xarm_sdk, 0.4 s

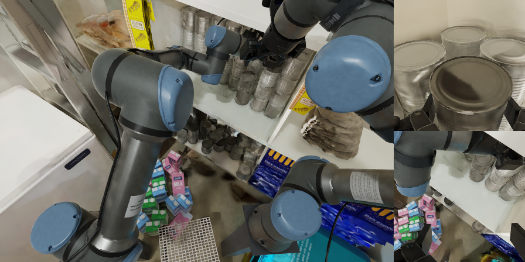R 371 -239 423, 47 -2 -88, 0 -100 3, 88. L 585 -398 288, 14 -92 -37, -99 -15 0, 75. Camera -104 -16 767, 57 -6 -82, -5 -100 4
right.set_servo_cartesian([370.7, -239.2, 423.1, 178.3, -28.3, 0.6])
right.set_gripper_position(849)
left.set_servo_cartesian([584.5, -398.5, 288.1, -179.9, -68.0, -81.6])
left.set_gripper_position(731)

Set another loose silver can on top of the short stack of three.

right.set_gripper_position(850)
left.set_servo_cartesian([584.0, -395.1, 288.4, -180.1, -68.0, -81.4])
left.set_gripper_position(850)
